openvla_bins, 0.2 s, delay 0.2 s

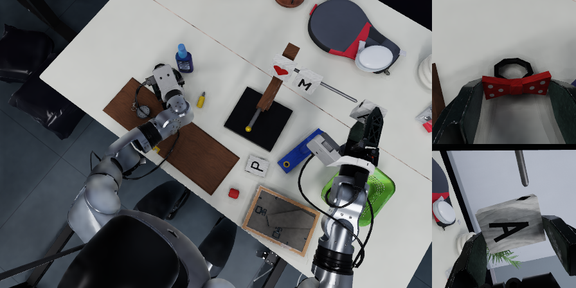R 288 -49 574, 34 -91 22, -1 -24 -97, 56. L -153 -203 882, -37 -72 59, 91 -40 8, 54. Camera 833, 0 -22 -98

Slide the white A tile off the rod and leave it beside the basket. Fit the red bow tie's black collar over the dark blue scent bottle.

128 129 128 128 128 129 167 128 128 128 128 128 128 41
